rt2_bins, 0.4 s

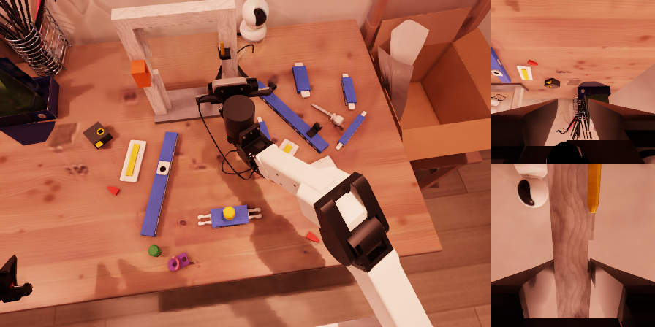R 658 -50 155, 100 -1 -3, 1 100 1, 37. L 280 407 175, 76 1 -65, 0 100 1, 38. Camera 152 -4 752, 40 -7 -91, -16 -99 0

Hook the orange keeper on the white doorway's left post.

0 128 128 128 128 128 128 254 121 127 123 129 128 130 144
